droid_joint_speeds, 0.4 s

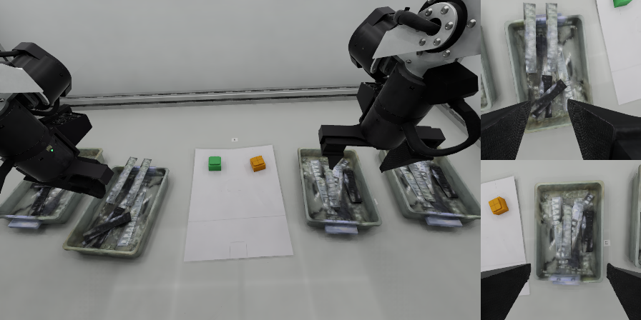R joints 15 90 70 -61 4 22, 302 -225 148, 17 -2 -99, -11 -99 0, 87. L joints -11 86 62 -57 -1 4, 283 246 128, 17 -2 -99, -24 -97 -2, 44. Camera 35 -21 456, 69 0 -73, -3 -100 -3

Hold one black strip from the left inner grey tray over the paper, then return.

[0.00, 0.00, 0.00, 0.00, 0.00, 0.00, 0.00, 0.01, 0.12, 0.00, -0.01, 0.04, 0.72, 0.59]
